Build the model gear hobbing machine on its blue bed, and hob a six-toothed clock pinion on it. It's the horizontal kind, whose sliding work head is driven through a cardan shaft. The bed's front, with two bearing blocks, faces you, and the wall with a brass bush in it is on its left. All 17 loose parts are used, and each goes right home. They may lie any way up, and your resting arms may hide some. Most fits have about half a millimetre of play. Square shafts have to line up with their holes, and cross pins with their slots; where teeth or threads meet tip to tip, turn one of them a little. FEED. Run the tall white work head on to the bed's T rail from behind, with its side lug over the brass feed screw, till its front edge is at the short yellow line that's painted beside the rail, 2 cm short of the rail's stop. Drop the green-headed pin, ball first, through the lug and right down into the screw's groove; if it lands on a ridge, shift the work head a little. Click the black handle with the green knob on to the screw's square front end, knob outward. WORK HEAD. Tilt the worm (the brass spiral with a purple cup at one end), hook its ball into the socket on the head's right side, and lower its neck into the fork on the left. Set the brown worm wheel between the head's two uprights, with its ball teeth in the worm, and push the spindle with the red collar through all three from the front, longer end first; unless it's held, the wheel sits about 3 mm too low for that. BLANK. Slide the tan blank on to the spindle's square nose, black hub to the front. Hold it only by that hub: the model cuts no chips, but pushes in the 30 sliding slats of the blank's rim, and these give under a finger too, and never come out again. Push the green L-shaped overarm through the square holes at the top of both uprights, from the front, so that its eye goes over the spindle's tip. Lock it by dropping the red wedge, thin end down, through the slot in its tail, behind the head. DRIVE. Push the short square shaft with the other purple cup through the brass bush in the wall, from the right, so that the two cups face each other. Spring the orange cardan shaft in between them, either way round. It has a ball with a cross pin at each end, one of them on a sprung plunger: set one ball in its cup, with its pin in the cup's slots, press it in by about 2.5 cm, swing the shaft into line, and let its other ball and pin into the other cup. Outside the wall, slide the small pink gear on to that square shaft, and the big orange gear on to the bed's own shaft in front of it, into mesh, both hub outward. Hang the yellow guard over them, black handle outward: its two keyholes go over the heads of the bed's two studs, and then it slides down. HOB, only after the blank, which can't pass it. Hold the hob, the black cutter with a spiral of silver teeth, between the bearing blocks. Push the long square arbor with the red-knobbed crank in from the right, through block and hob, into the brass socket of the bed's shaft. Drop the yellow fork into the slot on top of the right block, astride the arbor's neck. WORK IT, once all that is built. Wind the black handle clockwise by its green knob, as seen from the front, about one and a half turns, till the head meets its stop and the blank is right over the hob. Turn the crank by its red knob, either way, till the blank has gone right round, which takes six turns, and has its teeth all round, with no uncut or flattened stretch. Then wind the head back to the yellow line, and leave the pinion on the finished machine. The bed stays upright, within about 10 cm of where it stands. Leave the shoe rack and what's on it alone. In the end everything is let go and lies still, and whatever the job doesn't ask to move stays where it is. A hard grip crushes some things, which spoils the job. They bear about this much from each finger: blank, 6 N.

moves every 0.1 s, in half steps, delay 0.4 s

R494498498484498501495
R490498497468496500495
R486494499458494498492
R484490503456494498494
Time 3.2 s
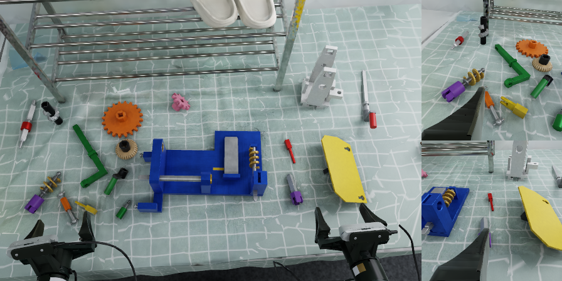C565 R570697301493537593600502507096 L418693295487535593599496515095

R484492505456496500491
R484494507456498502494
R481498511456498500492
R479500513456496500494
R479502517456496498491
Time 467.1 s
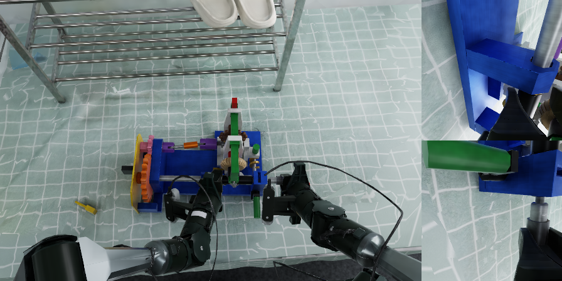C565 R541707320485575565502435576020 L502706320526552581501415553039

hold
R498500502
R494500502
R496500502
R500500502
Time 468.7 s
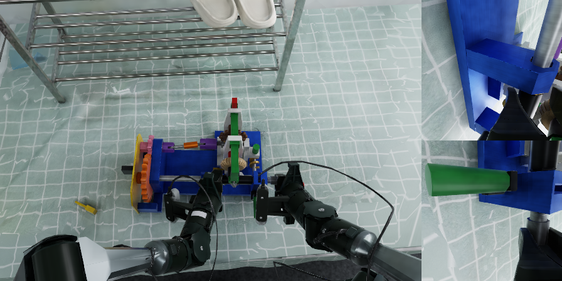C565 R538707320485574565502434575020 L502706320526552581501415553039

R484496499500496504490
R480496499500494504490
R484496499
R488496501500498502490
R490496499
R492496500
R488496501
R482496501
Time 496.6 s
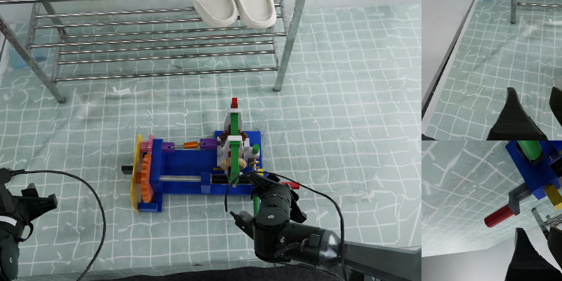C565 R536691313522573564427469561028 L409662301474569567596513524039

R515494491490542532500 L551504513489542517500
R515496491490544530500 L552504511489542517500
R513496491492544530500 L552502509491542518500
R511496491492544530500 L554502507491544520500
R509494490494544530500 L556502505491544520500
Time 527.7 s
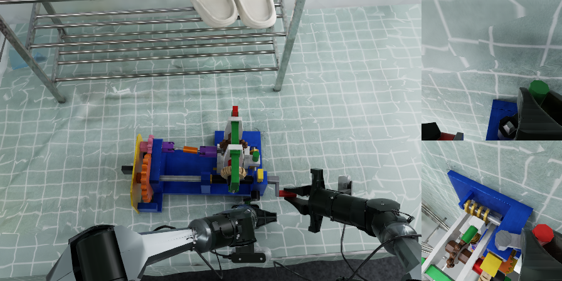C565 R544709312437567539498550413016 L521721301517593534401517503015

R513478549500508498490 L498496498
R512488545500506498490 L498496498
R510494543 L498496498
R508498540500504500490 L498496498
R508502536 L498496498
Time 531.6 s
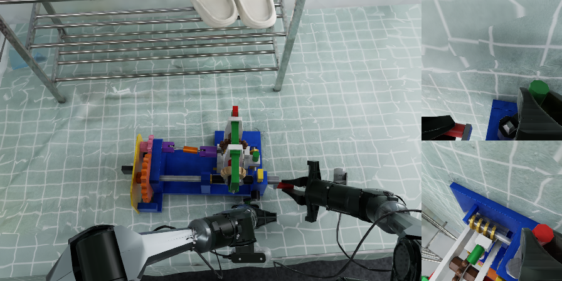C565 R544716318436567538498548412016 L521721301517593534401517503015

R506416530512508505490 L498496498
R511418549512512501490 L498496498
R517434565510514499490 L498496498
R522452579510516497490 L498496498
R520484569502514498490 L498496498
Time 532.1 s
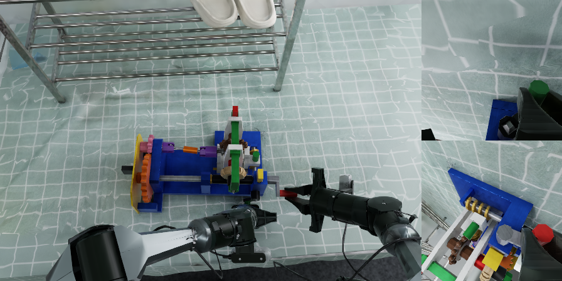C565 R544707312437567538498548412016 L521721301517593534401517503015

R520500567502512496490 L498496498
R517520559500510496490 L498496498
R515538551498508496490 L498496498
R510556531496506496490 L498496498
R507570512494502496490 L498496498
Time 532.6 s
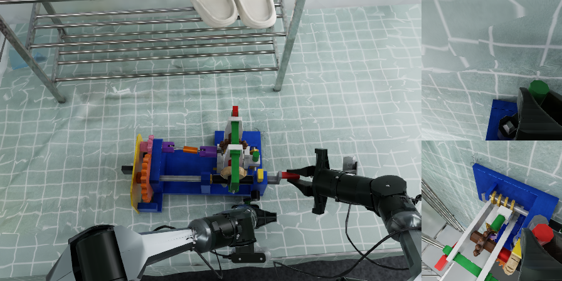C565 R544700321437567540498550413016 L521721301517593534401517503015

R503574490494500496490 L498496498
R499576474492498496490 L498496498
R496564458494496498490 L498496498
R491550447496494500490 L498496498
R489530443502496502490 L498496498
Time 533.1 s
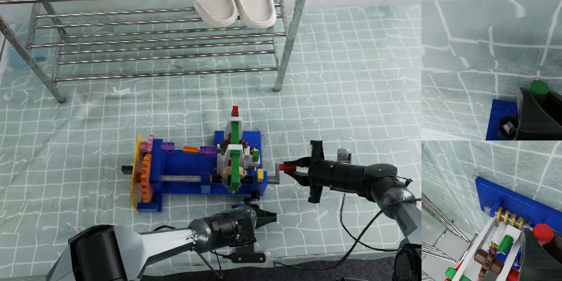C565 R544708327437568538498547412016 L521721301517593534401517503015

R489518439502496502490 L498496498
R488502433500498504490 L498496498
R486484433 L498496498
R489460451502500506490 L498496498
R492442468506500506490 L498496498
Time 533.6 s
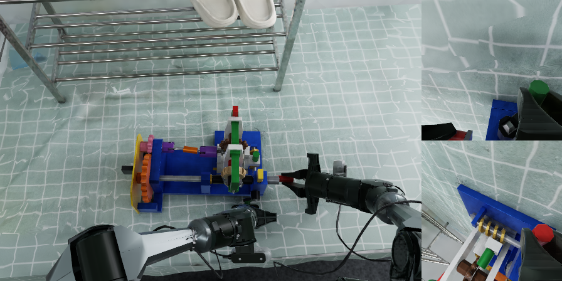C565 R544715322436567538498548412016 L521720301517593534401517503015

R497428488508502506490 L498496498
R500418506510506507490 L498496498
R506416528512510503490 L498496498
R512418547512512501490 L498496498
R517434565510514499490 L498496498
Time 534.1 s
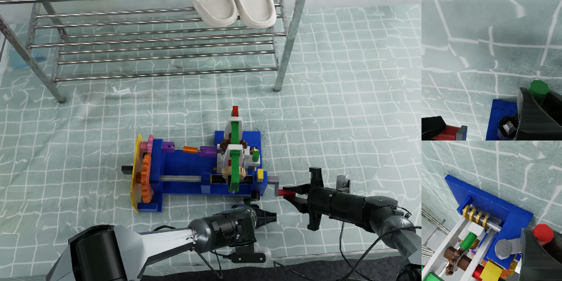C565 R544712313437568538498548412016 L521720301517593534401517503015

R522452577508516496490 L498496498
R520484569502514496490 L498496498
R520498567502512496490 L498496498
R517518561502510496490 L498496498
R515536553500508496490 L498496498
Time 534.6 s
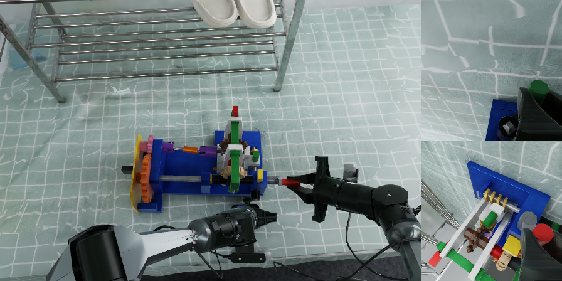C565 R544700317437566541498551414016 L521720301517593534401517503015

R512556533496506496490 L498496498
R507570514492502496490 L498496498
R502574492494500496490 L498496498
R499576474494498496490 L498496498
R496564458496496498490 L498496498
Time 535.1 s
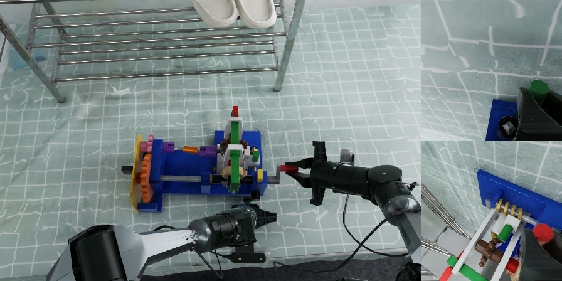C565 R544703326437567539498548412016 L521720301517593534401517503015

R491550447498494500490 L498496498
R489530445500496502490 L498496498
R489518441502496502490 L500496498
R488502433498498504490 L498496498
R486486433498498506490 L498496498
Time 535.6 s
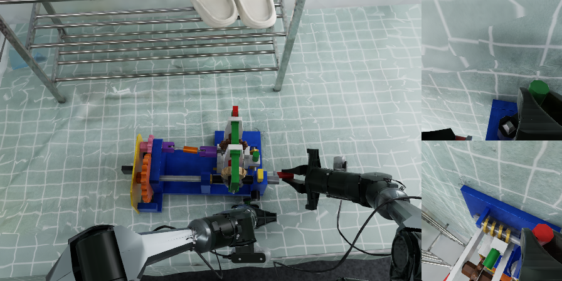C565 R544714324436568536498546411016 L521720301517593534401517503015

R489462449502500506490 L498496498
R492442466506500506490 L498496498
R497428486508504506490 L498496498
R500418504510506505490 L498496498
R505418528512508503490 L500496498
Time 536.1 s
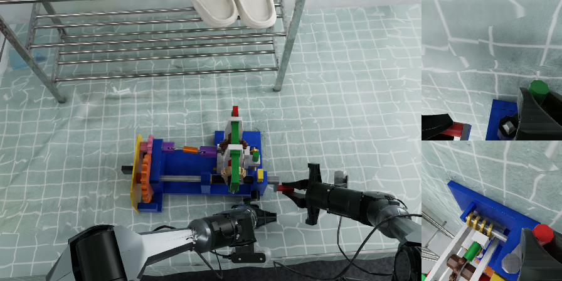C565 R544715316437567538498548412016 L521720301517593534401517503015

R512418547512512503490 L500496498
R517434563510514501490 L498496498
R522448577510516497490 L498496498
R520480571504514496490 L498496500
R517498561500510496490 L498496498
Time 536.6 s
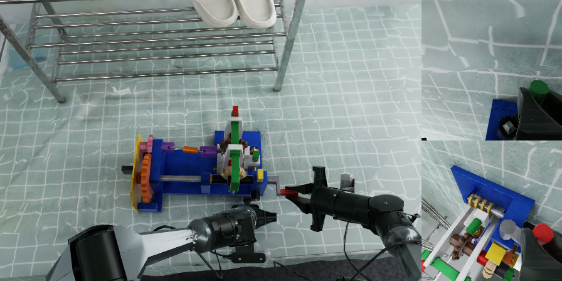C565 R544705312437567538498548412016 L521720301517593534401517503015

R515500549502510498490 L498496498
R512508537502508498490
R510514529502506496490
R509518524502504496490 L500496500
R507520520
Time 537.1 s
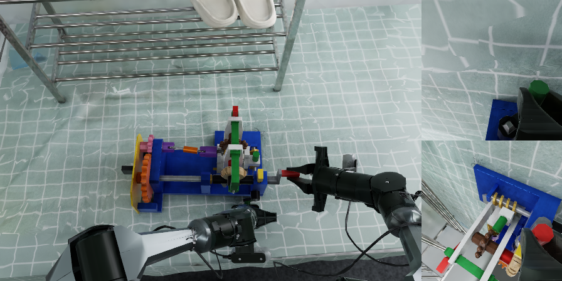C565 R544700322437567539498549413016 L521720301517593534401517503015

R507520516500502496490 L498496498
R502510508500500498490
R496500502502500500490
hold
hold
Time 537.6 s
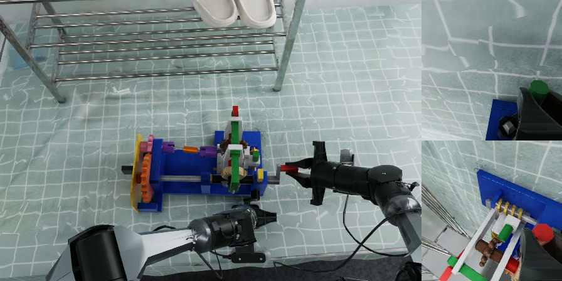C565 R544702325437567539498549413016 L521720301517593534401517503015

hold
hold
hold
hold
hold
hold
